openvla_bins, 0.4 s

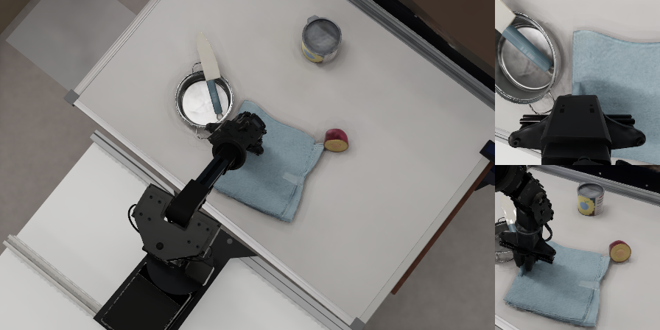R -31 -37 1387, -19 7 98, 89 43 14, 9. Camera 1387, 0 -16 -99

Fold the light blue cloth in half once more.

128 128 120 130 120 127 0
